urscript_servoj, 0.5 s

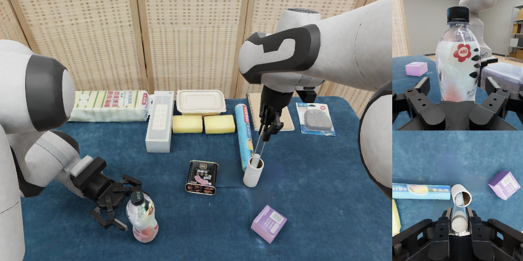R joints 5 12 2 -116 5 120 41, 540 -162 204, -16 6 -98, -98 -15 15, 21. L joints 5 39 14 -126 -50 76 128, 321 164 105, -44 -90 -5, -90 44 0, 85. Camera -9 -3 799, 67 4 -74, 8 -100 2
servoj([0.0950, 0.2152, 0.0365, -2.0330, 0.0874, 2.0903, 0.7224]) # right
rq_move(193) # right
servoj([0.0849, 0.6798, 0.2391, -2.1993, -0.8699, 1.3263, 2.2406]) # left
rq_move(1) # left

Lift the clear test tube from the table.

servoj([0.1333, -0.0648, 0.0586, -2.0975, 0.0205, 2.0121, 0.8215]) # right
rq_move(255) # right
servoj([0.1437, 0.4743, 0.3218, -2.1893, -0.8779, 1.2914, 2.0453]) # left
